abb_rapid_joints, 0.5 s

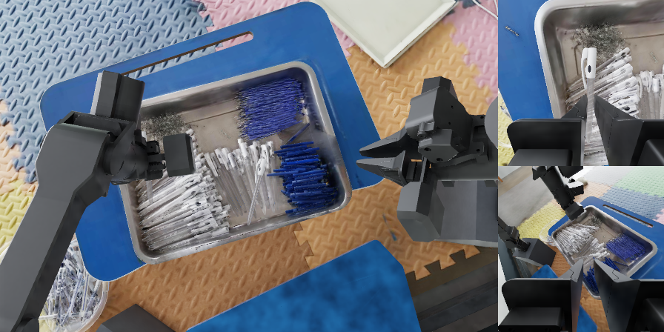R joints 1 70 73 -44 0 22, 169 -91 273, 37 67 -65, 70 -66 -29, 13. L joints 23 106 85 -62 0 -19, 313 196 92, 11 -6 -99, -25 -97 4, 6. Camera 137 81 761, 16 -7 -98, -38 -92 0
T_ROB_R: MoveAbsJ [1.0,69.6,73.0,-43.5,-0.1,22.1], vmax, fine, tool0;
T_ROB_R: g_MoveTo 12.8;
T_ROB_L: MoveAbsJ [22.8,105.9,85.4,-62.1,-0.3,-18.7], vmax, fine, tool0;
T_ROB_L: g_MoveTo 6.0;

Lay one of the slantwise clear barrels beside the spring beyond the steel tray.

T_ROB_R: g_MoveTo 13.8;
T_ROB_L: MoveAbsJ [41.1,100.9,79.2,-60.5,1.8,-12.5], vmax, fine, tool0;
T_ROB_L: g_MoveTo 0.0;
